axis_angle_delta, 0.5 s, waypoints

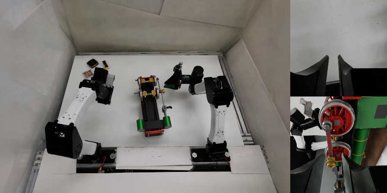R 394 -89 136, 4 100 0, -1 1 -100, 34. L 269 252 141, 37 -8 -93, -21 -98 0, 18. Camera -178 44 953, 51 0 -86, -1 -100 0

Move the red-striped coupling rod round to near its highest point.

right position: 0.0 -1.1 0.6; rotation: -0.63 0.33 0.70 0.1; gripper: 3.4
left position: 0.0 0.0 0.0; gripper: 1.9
